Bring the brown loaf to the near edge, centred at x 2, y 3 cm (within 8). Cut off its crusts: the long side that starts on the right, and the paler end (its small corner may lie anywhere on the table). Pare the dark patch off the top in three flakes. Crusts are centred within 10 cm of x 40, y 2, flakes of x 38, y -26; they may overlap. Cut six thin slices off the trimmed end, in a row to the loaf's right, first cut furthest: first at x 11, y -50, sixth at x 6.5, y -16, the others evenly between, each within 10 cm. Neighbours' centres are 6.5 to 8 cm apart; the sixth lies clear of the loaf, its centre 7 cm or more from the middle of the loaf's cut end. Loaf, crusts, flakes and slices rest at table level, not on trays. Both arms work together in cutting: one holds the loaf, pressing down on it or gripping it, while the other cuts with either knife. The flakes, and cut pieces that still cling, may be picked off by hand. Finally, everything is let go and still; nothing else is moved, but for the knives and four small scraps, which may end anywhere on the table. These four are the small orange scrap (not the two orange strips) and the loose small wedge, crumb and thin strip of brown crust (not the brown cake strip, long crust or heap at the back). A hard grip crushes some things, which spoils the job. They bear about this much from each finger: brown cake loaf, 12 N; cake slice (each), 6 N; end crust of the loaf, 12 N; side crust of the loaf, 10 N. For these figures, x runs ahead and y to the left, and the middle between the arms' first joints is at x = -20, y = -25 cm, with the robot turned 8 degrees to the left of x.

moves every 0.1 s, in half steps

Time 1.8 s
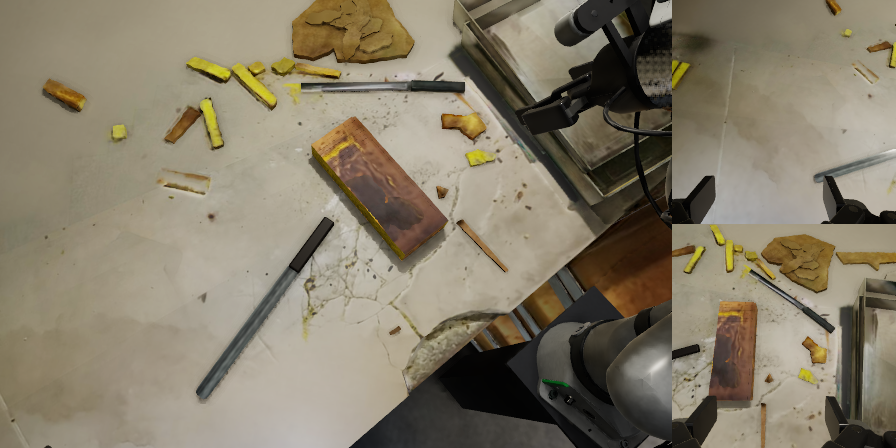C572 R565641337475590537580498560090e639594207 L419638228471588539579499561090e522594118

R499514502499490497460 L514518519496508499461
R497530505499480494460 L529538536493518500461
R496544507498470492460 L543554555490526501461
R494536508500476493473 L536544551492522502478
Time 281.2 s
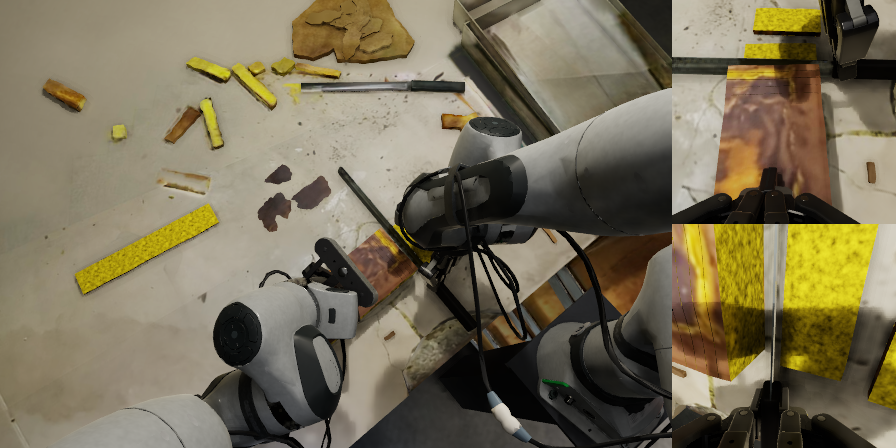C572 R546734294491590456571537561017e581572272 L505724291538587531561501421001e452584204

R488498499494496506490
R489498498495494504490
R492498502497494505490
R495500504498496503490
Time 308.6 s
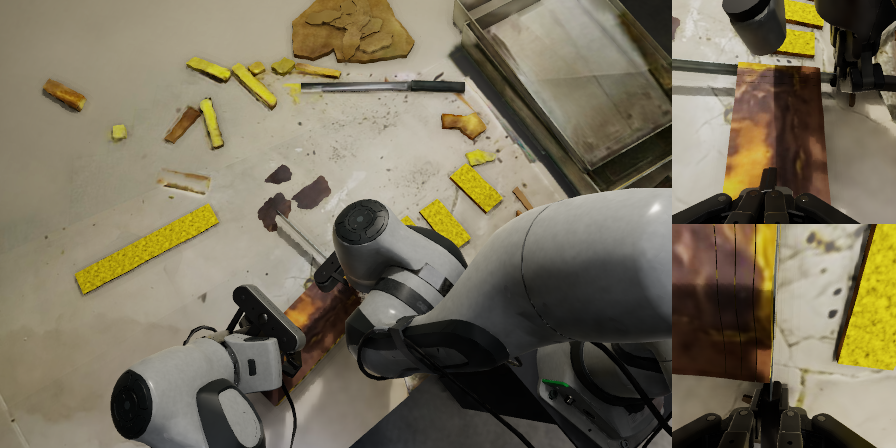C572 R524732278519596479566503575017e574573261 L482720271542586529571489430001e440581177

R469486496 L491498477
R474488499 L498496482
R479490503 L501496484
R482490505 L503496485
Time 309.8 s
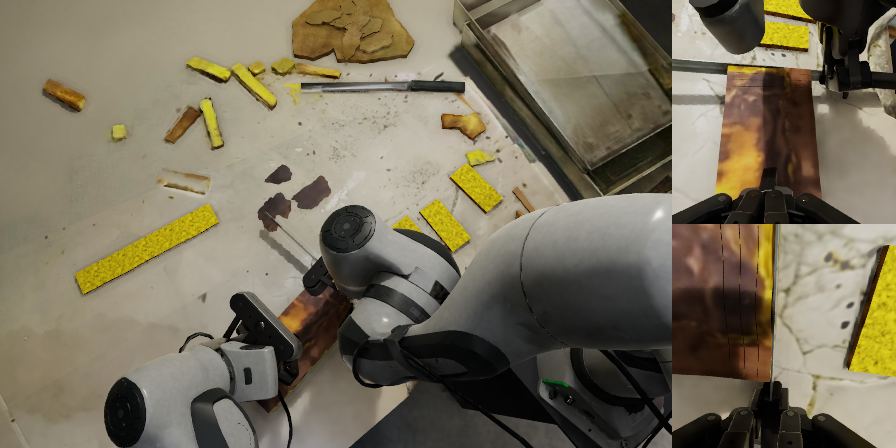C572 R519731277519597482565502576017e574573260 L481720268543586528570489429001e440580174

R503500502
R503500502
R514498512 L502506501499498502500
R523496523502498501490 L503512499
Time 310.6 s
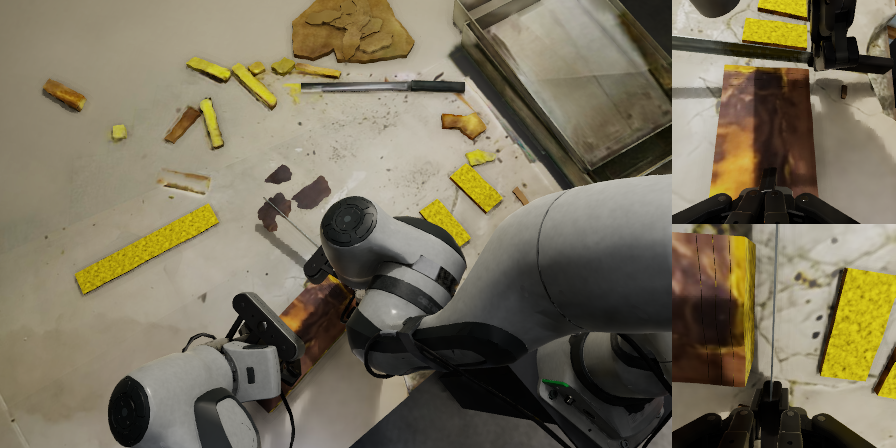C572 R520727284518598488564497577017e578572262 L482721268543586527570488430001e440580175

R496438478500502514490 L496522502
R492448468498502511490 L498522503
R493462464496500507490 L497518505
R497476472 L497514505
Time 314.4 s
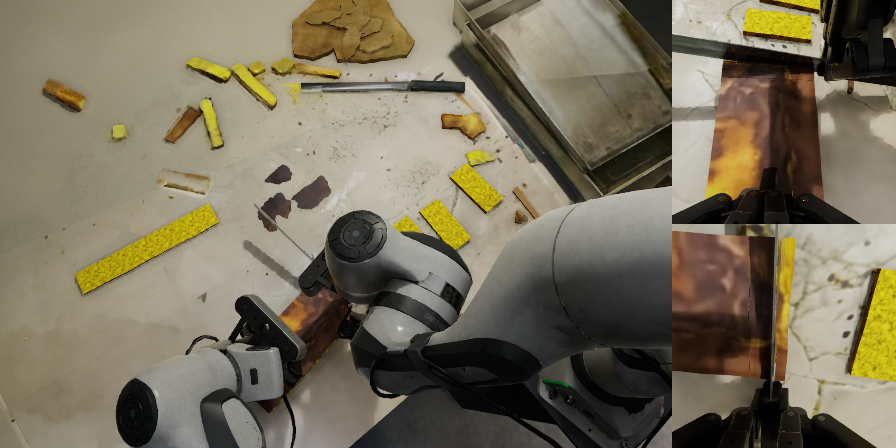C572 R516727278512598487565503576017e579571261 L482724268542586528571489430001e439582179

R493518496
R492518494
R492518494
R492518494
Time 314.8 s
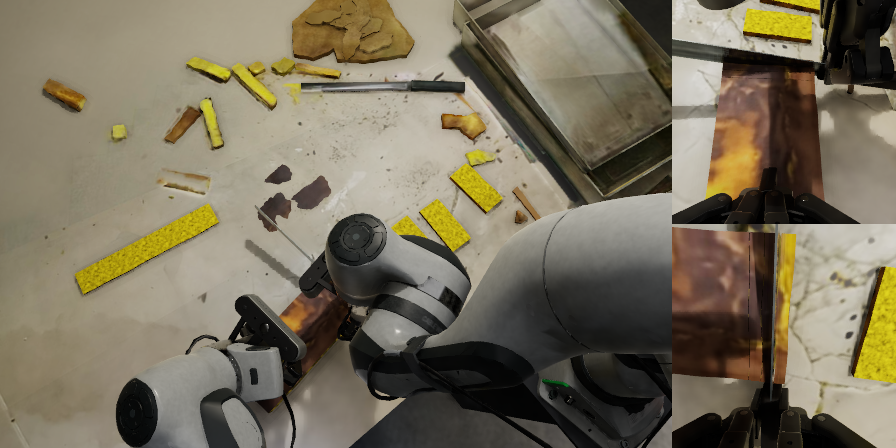C572 R516728277512598487565503576017e578572260 L482724268542586528571489430001e439582179

R492520494
R491516496
R492516497
R491516496
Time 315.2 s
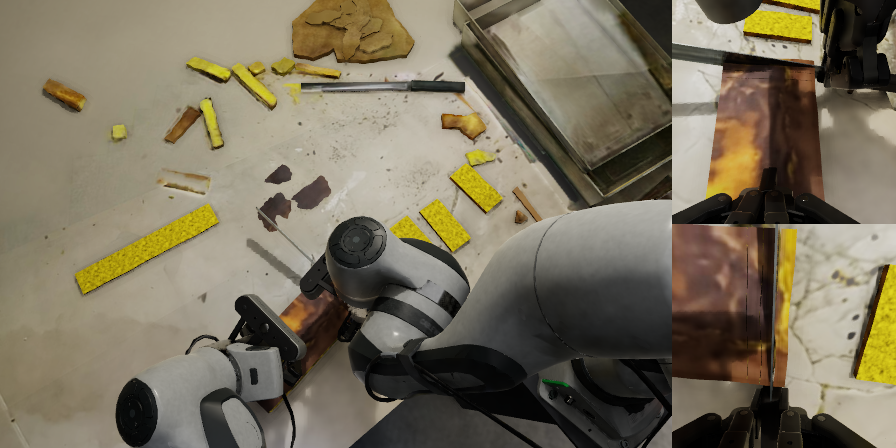C572 R516730277512598487565502576017e576572260 L481724268542586528571489430001e439582179

R491516496
R500500500500500500490
R500500500
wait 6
R505504496492500490490
R508508491486498481490
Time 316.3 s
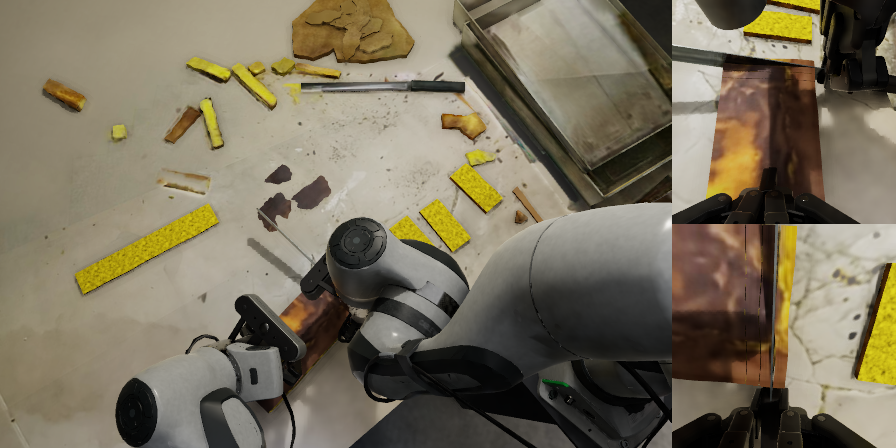C572 R516731277512598487565503576017e576572260 L481724268542586528571489430001e439582179

R511514491485498480490
R507522493488498482490
R506528494491498484490
R504528493493498488490
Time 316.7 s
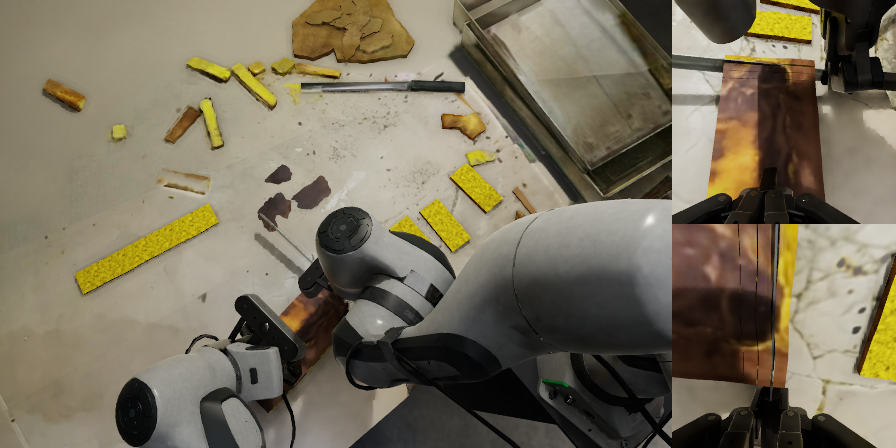C572 R517731276517597481565504576017e573574260 L481724268542586528571489430001e439582179

R503522495497498491490
R503518495497498491490
R502512497486498503490
R503510499477498513490
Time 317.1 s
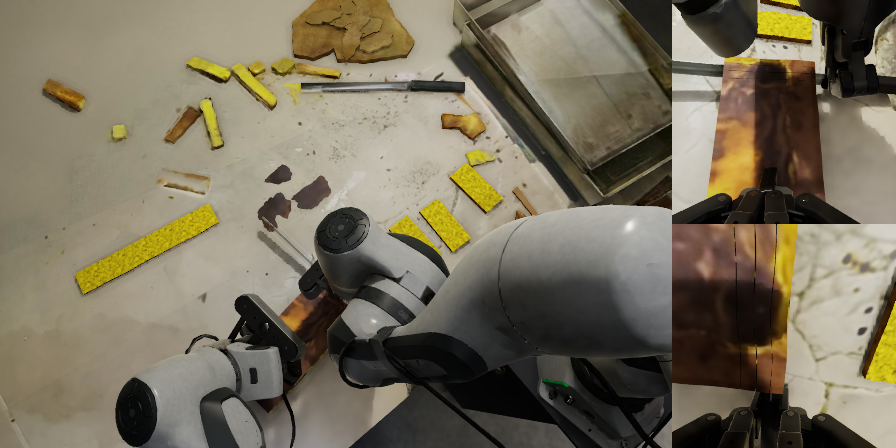C572 R517733275517596477565506576017e570575260 L481724268542586528571489430001e439582179

R503508502468498522490
R505506503468498527490
R507504504467500528490
R508502503467500528490
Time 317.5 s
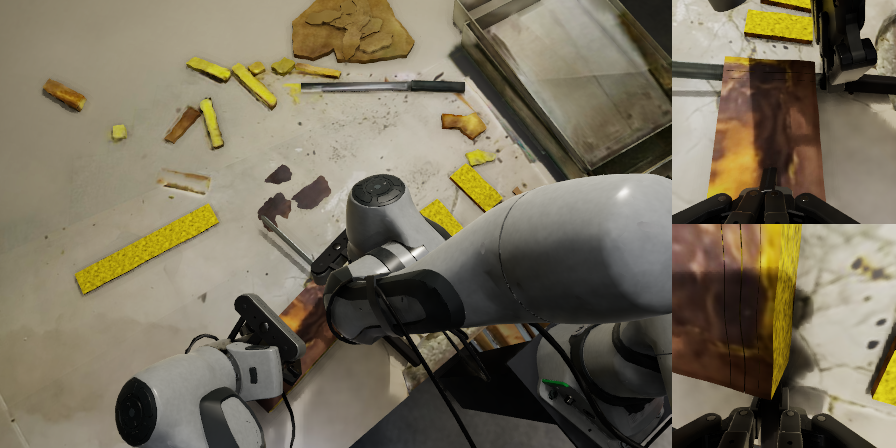C572 R517734276503592461561529573017e571575264 L481724268542586528571489430001e439582179

R508502503475500519490
R509502501486500510490
R507504500494500501490
R505506496
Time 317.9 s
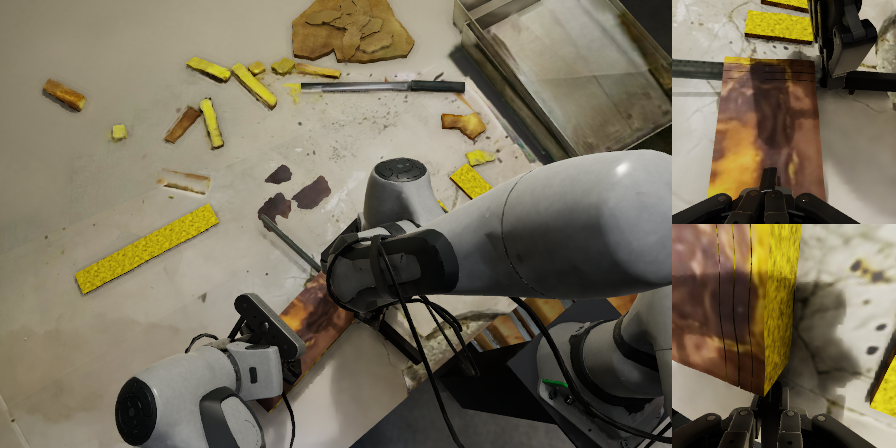C572 R518733276497589455559538571017e571575266 L481724269542586528571489430001e439582179

R505506496
R507506497
R506506499
R506504499
R506504499
R503504499
R503504499
R502504501
R502504501
R502502501
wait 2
R501502503
R501502503
R501502506499500502490
R501502506498500503490
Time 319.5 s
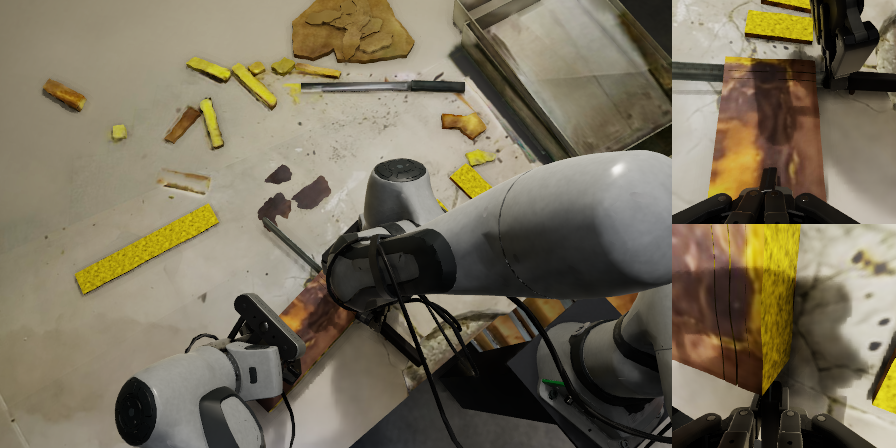C572 R518734276497588453559539570017e570575266 L481724269542586528571489430001e439582179

R503500507495500504490
R503500507494500506490
R503500507496500507490
R502500508497500505490
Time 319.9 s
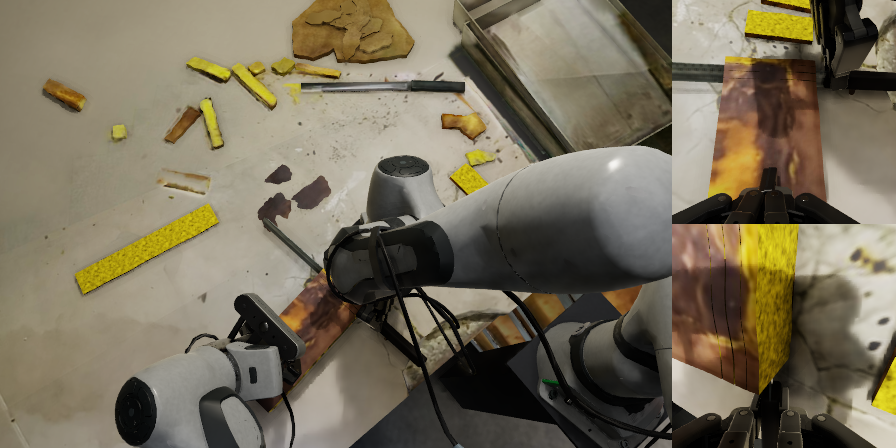C572 R519734276496587451559541569017e570576267 L481724269542586528571489430001e439582179

R502500508
R502500508
R500500507
R500500507
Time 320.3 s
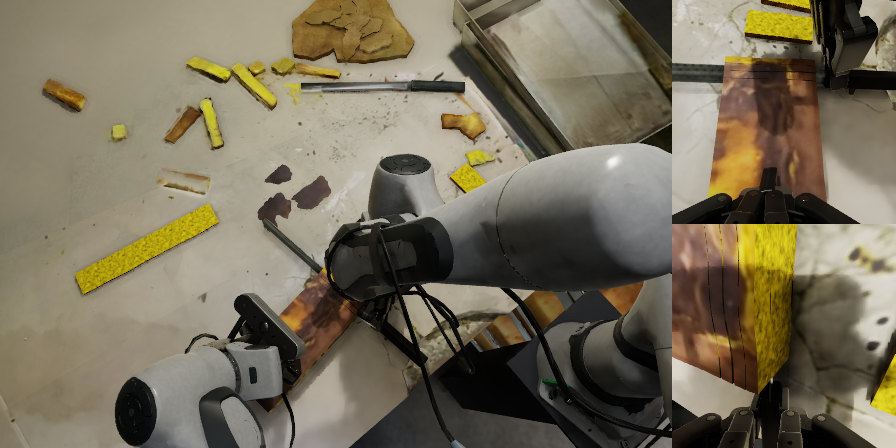C572 R519734276495587451559542569017e570576267 L481724269542586528571489430001e439582179

R500500507
R500500507
R499500504
R499500504
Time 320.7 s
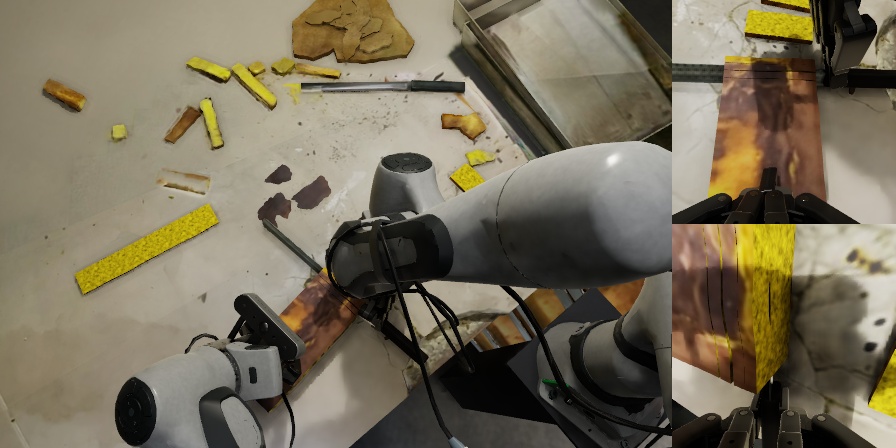C572 R519734276495587450558543569017e570576268 L481724269542586528571489430001e439582179

hold
hold
hold
hold
hold
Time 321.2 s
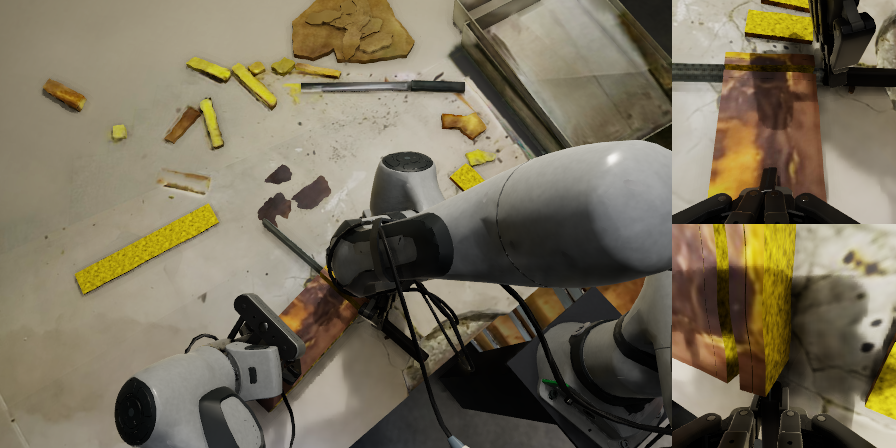C572 R519734277495587450558543569017e570576268 L481724269542586528571489430001e439582179

hold
R498500496
R496500495
R496500495
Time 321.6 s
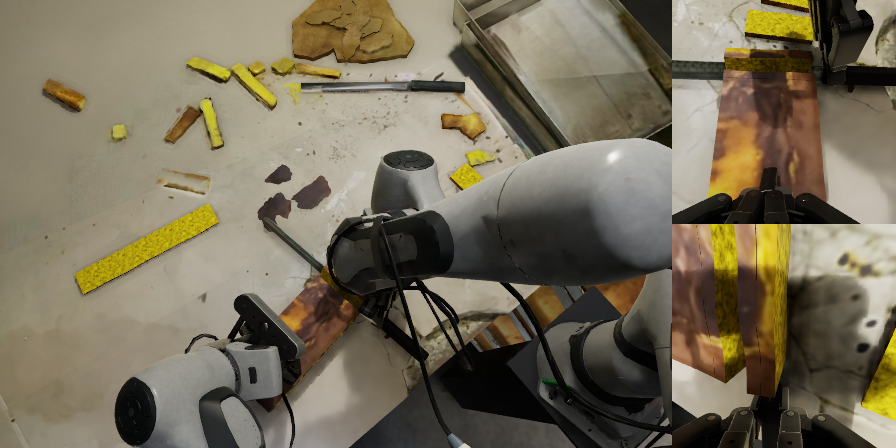C572 R519734277494587450559543569017e570576268 L481724269542586528571489430001e439582179

R496500495
R496500495
R496500495
R496500495
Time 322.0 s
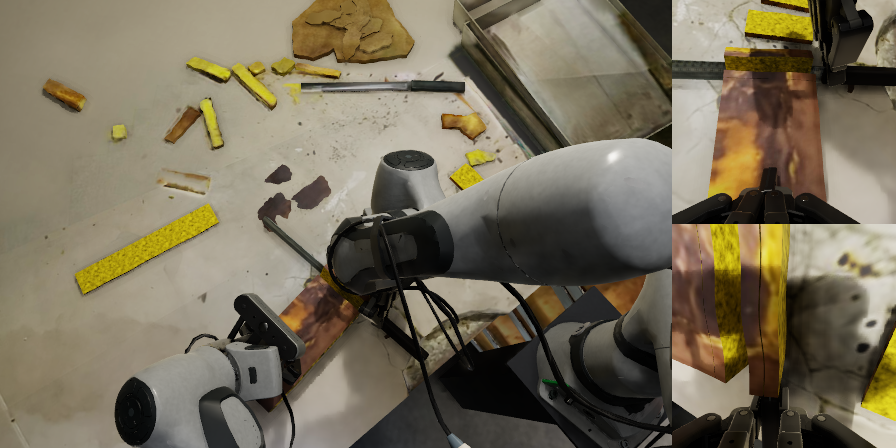C572 R519734277494587450559543569017e570576268 L481724269542586528571489430001e439582179

R496500495
R496500495
R496500495
R496498495514498490490
R494498494525500481490
R496498492536500471490
R492498490541500467490
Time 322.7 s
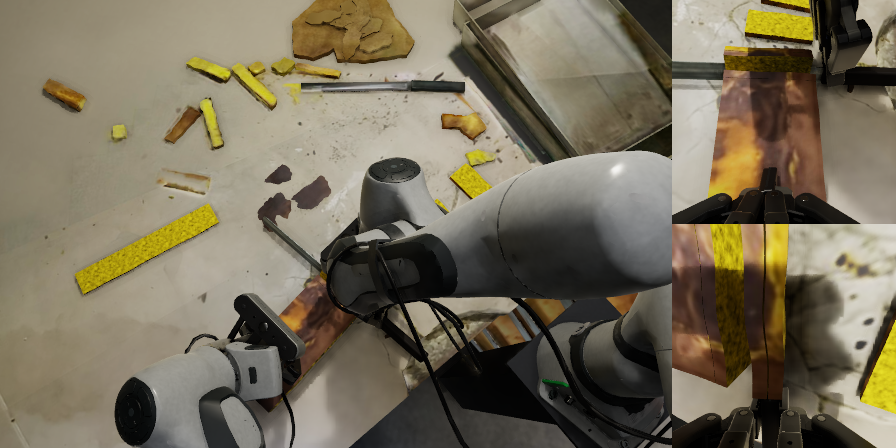C572 R519734277503591458562531572017e570575266 L481724269542586528571489430001e439582179

R492496487539500471490
R490494486534500475490
R490494486531500475490
R487494484530500477490
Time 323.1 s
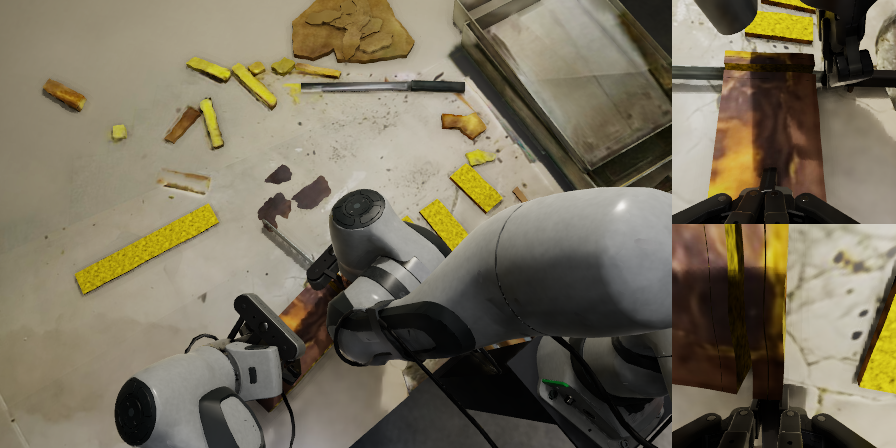C572 R519734277516595474565510575017e570575262 L481724269542586528571489430001e439582179

R486492486521498483490
R483492486514498490490
R485492487508498496490
R485492487505498496490
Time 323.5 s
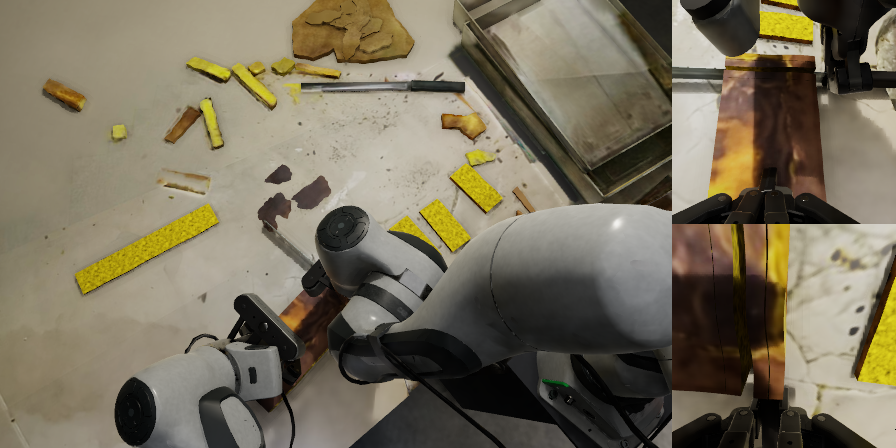C572 R519735277520596479566503575017e569575260 L481724268542586528571489430001e439582179

R485492487505498496490
R485490487505498496490
R485492487
R486492488
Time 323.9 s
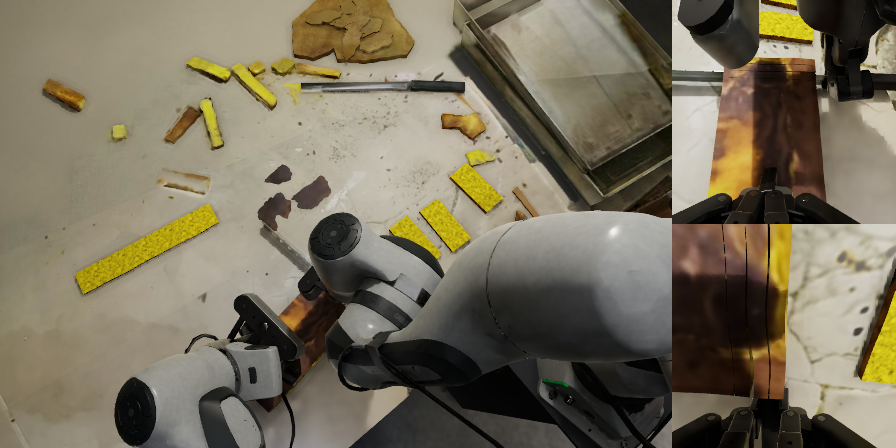C572 R518734276522596482565500576017e568576259 L481724268542586528571489430001e439582179

R491492492
R495492497
R495492497
R495492497
R495488497
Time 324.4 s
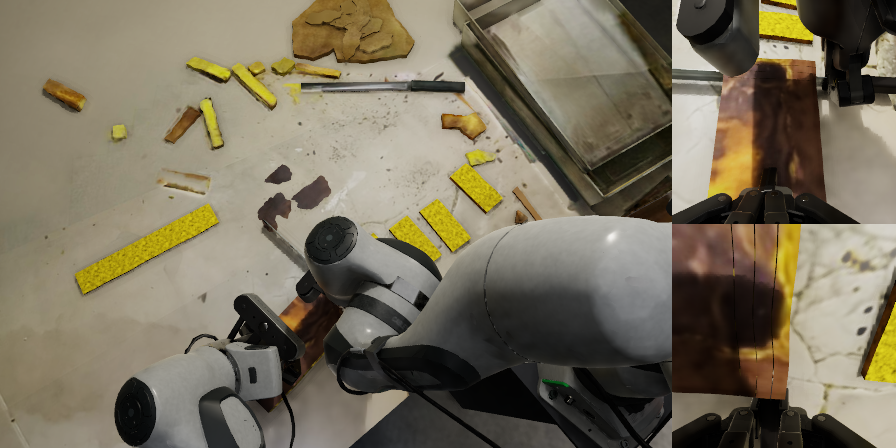C572 R518734276523596482565499576017e568576258 L481724268542586528571489430001e439582179

R495484497
R495480497
R495478497
R495474497
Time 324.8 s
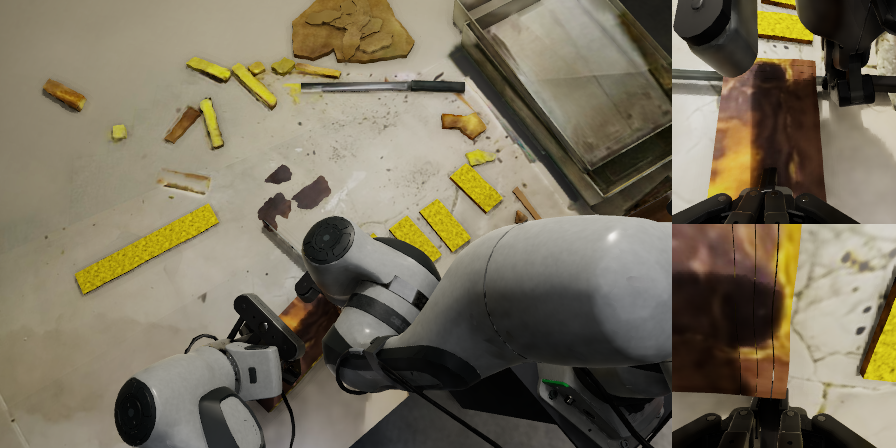C572 R518734276524596482565498576017e568576258 L481724268542586528571489430001e439582179

R495472497
R495468497498500506490
R495466497498502506490
R496464495497502508490
